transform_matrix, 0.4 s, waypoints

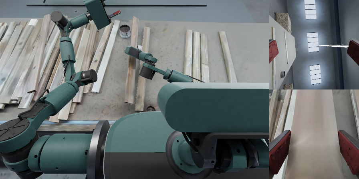R 584 114 131, 71 32 -63, -5 -86 -50, 49. L 688 203 376, 40 -90 18, -8 16 98, 80. Camera -2 105 759, 45 0 -89, 0 -100 0
right matrix: 0.701 -0.054 0.711 0.584 -0.390 -0.864 0.319 0.114 0.597 -0.501 -0.626 0.131; gripper: 0.049
left matrix: 0.912 -0.082 0.401 0.688 0.409 0.161 -0.898 0.203 0.009 0.983 0.181 0.376; gripper: 0.080

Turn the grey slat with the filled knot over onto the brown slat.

right matrix: 0.713 -0.106 0.693 0.566 -0.101 -0.994 -0.047 0.045 0.693 -0.036 -0.720 0.089; gripper: 0.006
left matrix: 0.917 -0.072 0.393 0.687 0.399 0.152 -0.904 0.197 0.006 0.986 0.168 0.372
